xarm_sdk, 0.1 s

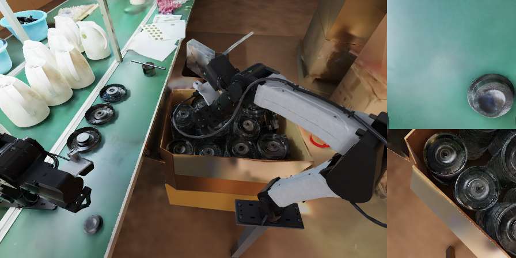R 215 -192 203, 34 32 -88, 69 -72 1, 98. L -24 193 102, 13 0 -99, -30 -95 -4, 84. Camera -230 -170 672, 65 4 -76, 6 -100 0
right.set_servo_cartesian([215.0, -191.9, 203.0, 179.5, -27.8, 44.2])
right.set_gripper_position(847)
left.set_servo_cartesian([-24.0, 193.2, 101.6, -178.0, -7.1, -17.5])
left.set_gripper_position(729)

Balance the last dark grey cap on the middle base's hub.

right.set_servo_cartesian([215.2, -191.9, 202.9, 179.5, -27.9, 44.2])
left.set_servo_cartesian([-44.3, 182.5, 102.7, -179.9, -8.4, -15.0])
left.set_gripper_position(737)
